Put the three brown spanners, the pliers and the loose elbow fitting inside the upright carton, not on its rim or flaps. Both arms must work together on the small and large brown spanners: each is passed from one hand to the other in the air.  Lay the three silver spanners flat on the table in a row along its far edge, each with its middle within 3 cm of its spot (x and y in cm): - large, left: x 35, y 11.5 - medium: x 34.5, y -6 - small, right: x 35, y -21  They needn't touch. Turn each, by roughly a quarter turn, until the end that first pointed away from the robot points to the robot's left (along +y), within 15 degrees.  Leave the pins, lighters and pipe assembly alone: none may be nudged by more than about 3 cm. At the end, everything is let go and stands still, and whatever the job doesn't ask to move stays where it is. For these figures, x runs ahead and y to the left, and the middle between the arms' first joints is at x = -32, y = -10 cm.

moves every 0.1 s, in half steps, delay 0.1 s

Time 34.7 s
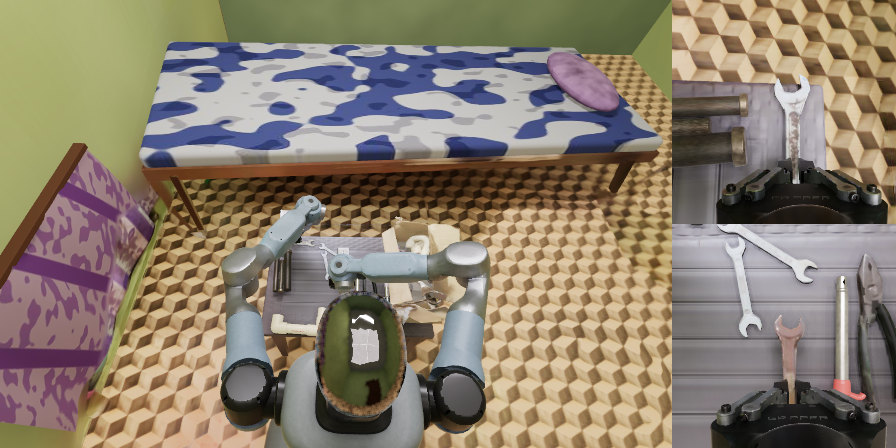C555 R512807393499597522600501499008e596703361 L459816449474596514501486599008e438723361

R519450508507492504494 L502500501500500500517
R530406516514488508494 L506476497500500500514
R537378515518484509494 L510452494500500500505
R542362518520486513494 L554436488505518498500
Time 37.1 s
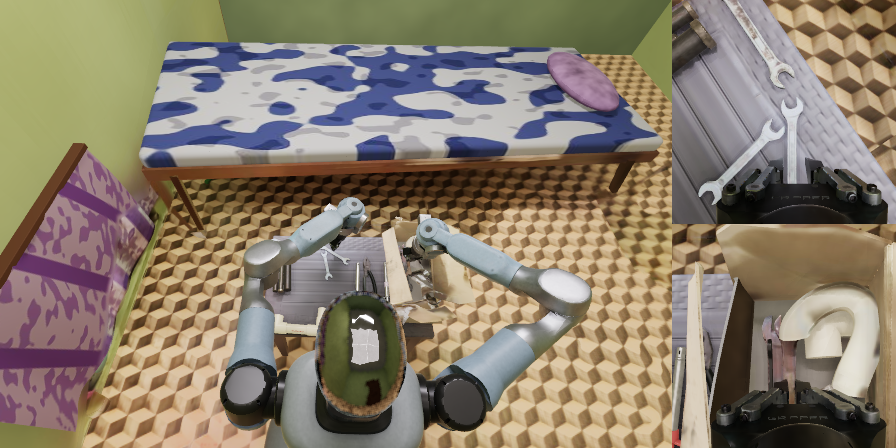C555 R574785413495597524600505499008e637687330 L504807436484598511556499583023e453718366

hold
hold
hold
R499500502500500500515 L496520500
R500500500500500500515 L490538502
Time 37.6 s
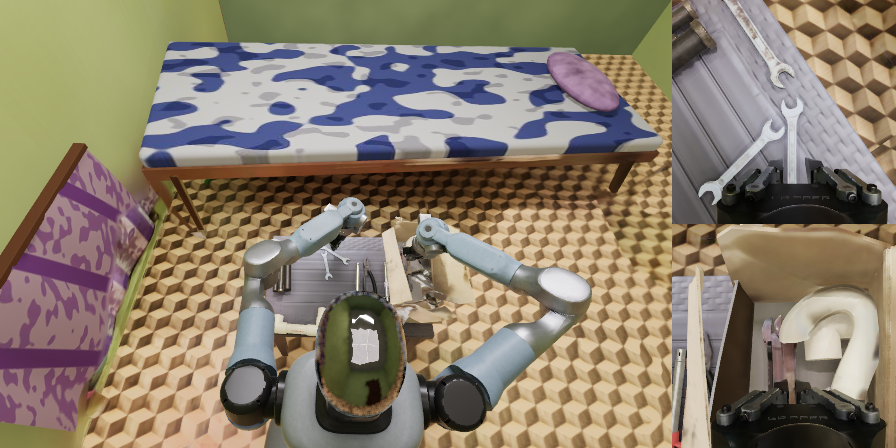C555 R574785413495597524600505499008e636686330 L504807437485598512556499583023e453718366

R502478496503500499512 L488550501
R502458492506502497500 L490550502
R500422484517500502500e526464451 L496536500
R494396477524498511500e542466421 L496524498
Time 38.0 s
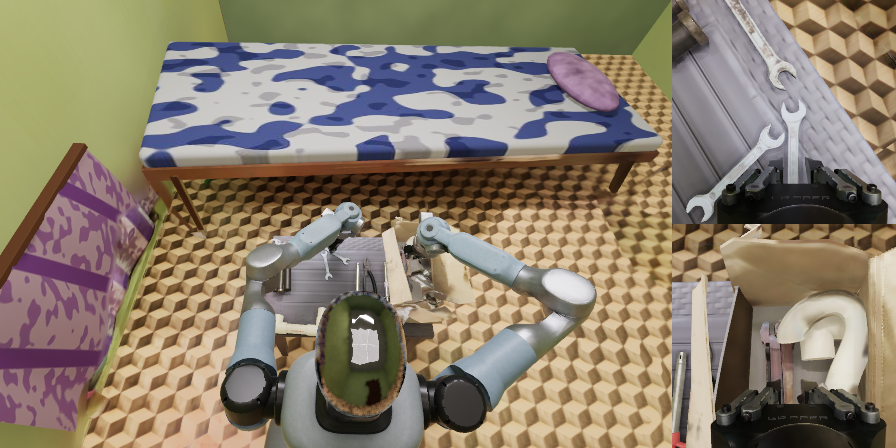C555 R575781413497597526600504498021e637685329 L502814438485598512555499583023e454721365

R495388472528496515500 L500512500499502502477
R488392471530494521500 L503506499499502502477
R488420476523494517500 L501504498499502502486
R493448483515496510500 L499504497500502500494
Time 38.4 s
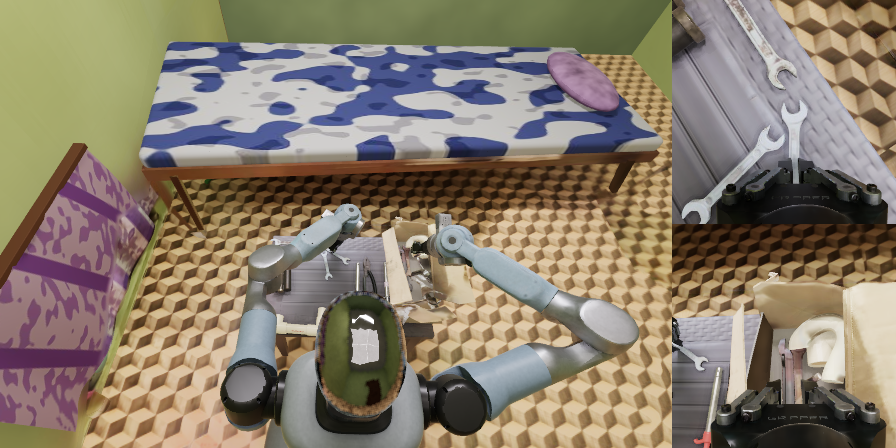C555 R574758408485588545599516502021e647682309 L502817438484598511555499583007e455722365

R494476490507498504500 L500484496500502500494
R499490497 L500466496500502500494
L504450500
Re498486499 L506446501
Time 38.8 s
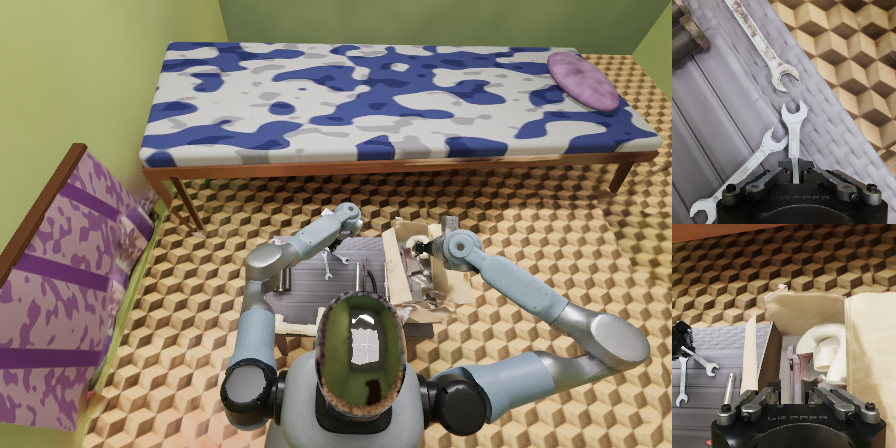C555 R573753406482585549598519504021e649683303 L501813437484598511556500583007e453721365

Re498486499 L504466500
L504488500
L502500496
L502500496
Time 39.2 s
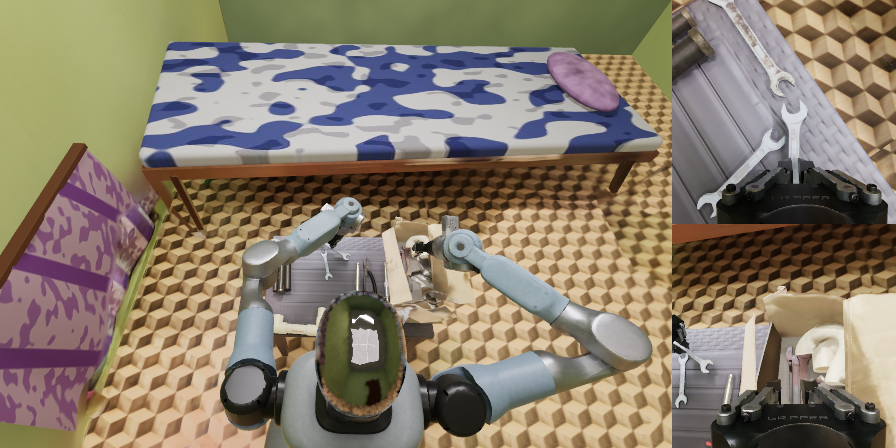C555 R574753406482585549598518504021e649682303 L502808438484598512556499583007e452718366

L502500496
L502500496
L502500496
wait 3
L503498506503488499493
L503496515508478498493
L505494528516464495493
L504494539522452493493
L506506540523448492493
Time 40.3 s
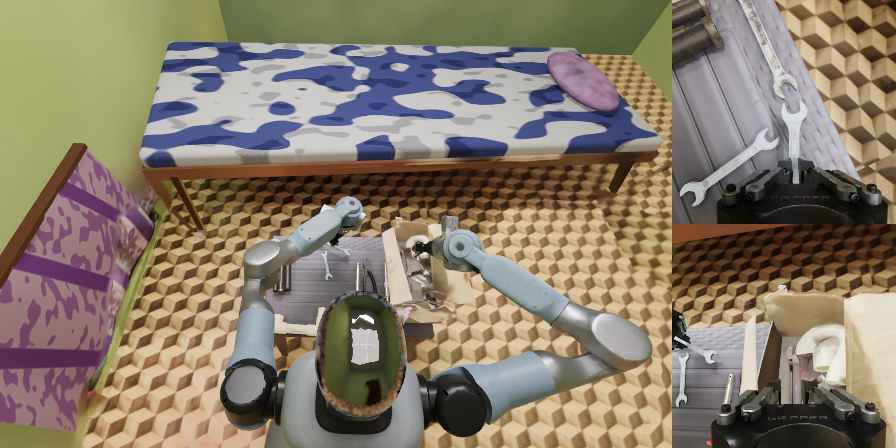C555 R574753406482585549598518504021e649682303 L502807441484597516537491592007e453719365

L506516540523448492493
L501538523514468496493
L502552510505488498493
L496544503e514536487
